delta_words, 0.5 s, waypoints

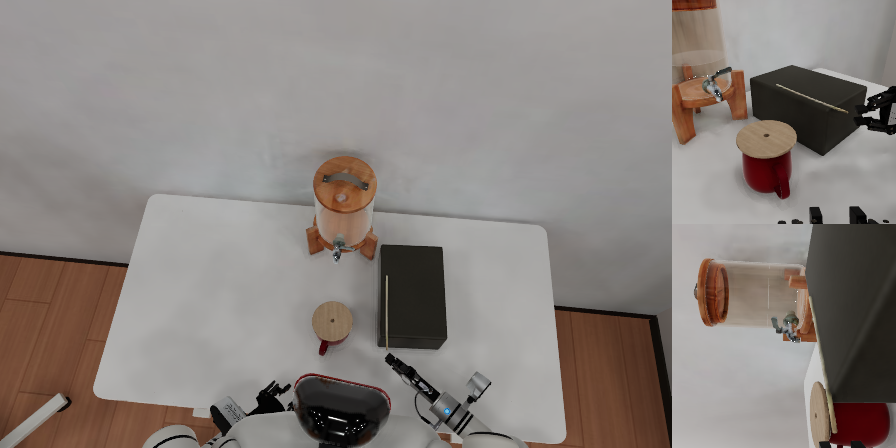R 131 1241 247, -73 9 68, 10 99 -2, 19. L -106 1204 162, 62 51 59, 69 0 -72, 28. Camera 1361, 0 90 44, 100 0 0

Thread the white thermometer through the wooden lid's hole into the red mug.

R right 16 up 3 away 18 ccw 5 tipright 2 open 1 L right 0 open 1
